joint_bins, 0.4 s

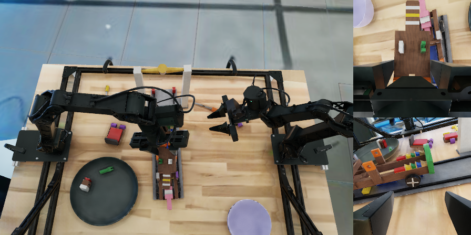R joints -35 76 13 39 -42 -2, 79 -148 115, -16 94 -32, 96 7 -27, 52. L joints 4 110 106 -64 17 -87, -69 19 210, -31 -34 -89, 9 92 -38, 59. Camera -307 -1 1037, 40 -1 -92, 1 -100 2

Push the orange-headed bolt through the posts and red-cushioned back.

115 127 122 124 128 117 150 134 135 126 128 144 127 55
